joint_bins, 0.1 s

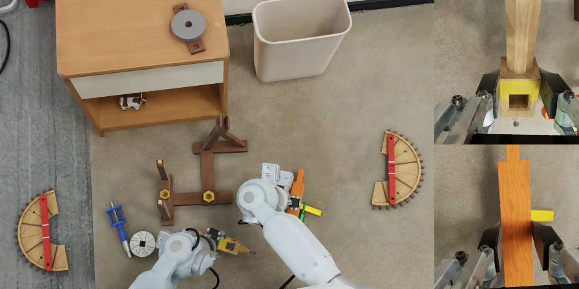R joints -57 86 3 78 67 -40 87, 368 -210 54, 8 -46 -89, -37 -84 40, 30. L joints 66 -63 11 -102 -121 -9 -60, 287 15 91, 16 -36 -92, 84 -44 31, 34. Camera 97 64 1443, 33 -6 -94, -18 -98 0

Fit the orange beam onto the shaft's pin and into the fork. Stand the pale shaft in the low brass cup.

128 128 128 128 128 128 128 0 130 137 134 125 139 140 146 0
